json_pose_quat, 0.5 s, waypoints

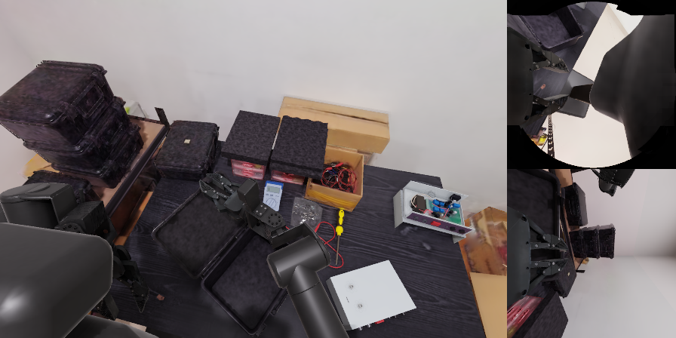R 434 -30 283, 45 89 -12, 89 -45 0, 24. L 84 57 224, -52 -32 -79, -45 89 -7, 59. Camera 89 -242 861, 58 13 -81, 21 -98 0
{"right": {"position": [0.434, -0.030, 0.283], "rotation": [0.347, -0.636, -0.393, -0.566], "gripper": 0.024}, "left": {"position": [0.084, 0.057, 0.224], "rotation": [0.308, 0.206, -0.923, 0.105], "gripper": 0.059}}

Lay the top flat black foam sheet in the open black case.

{"right": {"position": [0.433, -0.030, 0.276], "rotation": [0.347, -0.642, -0.394, -0.558], "gripper": 0.039}, "left": {"rotation": [0.308, 0.206, -0.923, 0.106], "gripper": 0.058}}
